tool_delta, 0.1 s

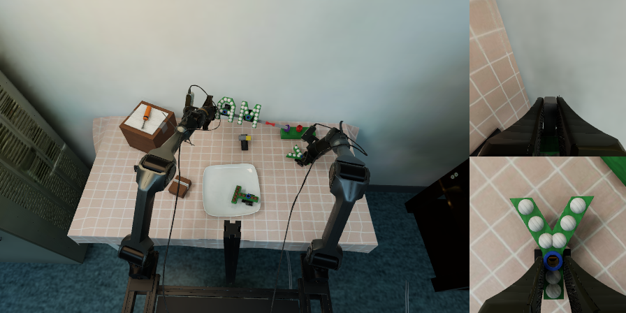R 330 974 625, -26 94 21, 65 1 76, 20. L -79 867 802, 25 61 75, 18 -79 59, 12. Camera 1019, 2 84 54, 100 -2 0

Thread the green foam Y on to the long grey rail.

R509503485497501503499 L500500500500500500488
